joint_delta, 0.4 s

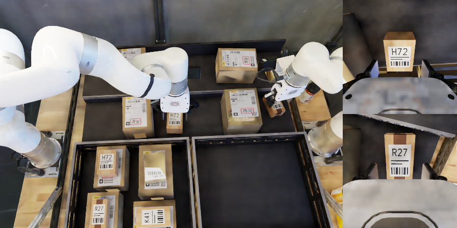R joints 132 43 -169 7 8 50 34, 137 -363 104, 0 0 -100, 22 -98 0, 70. L joints 16 16 -3 66 -12 52 -65, 84 36 116, -17 2 -98, -7 -100 0, 81. Camera -321 50 988, 43 0 -90, -4 -100 -2

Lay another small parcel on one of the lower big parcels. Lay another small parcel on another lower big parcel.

R498474506490504470504499 L500515500487495471506501
